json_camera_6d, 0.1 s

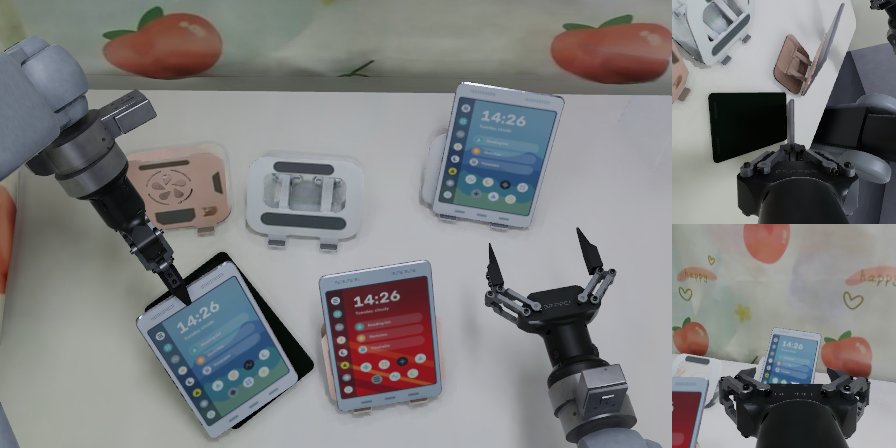R 230 13 1125, -17 -83 54, 98 -17 4, 102. L -177 86 1135, 44 75 49, 42 31 -85, 7. Camera 1256, 0 -30 -95
{"right": {"position": [0.230, 0.013, 1.125], "rotation": [-0.064, -0.533, -0.844, 0.984, -0.174, 0.035], "gripper": 0.102}, "left": {"position": [-0.177, 0.086, 1.135], "rotation": [0.796, -0.578, 0.182, 0.421, 0.312, -0.852], "gripper": 0.007}}

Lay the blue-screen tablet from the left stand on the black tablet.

{"right": {"position": [0.230, 0.013, 1.125], "rotation": [-0.064, -0.533, -0.844, 0.984, -0.174, 0.035], "gripper": 0.102}, "left": {"position": [-0.179, 0.087, 1.140], "rotation": [0.780, -0.604, 0.165, 0.418, 0.305, -0.856], "gripper": 0.000}}
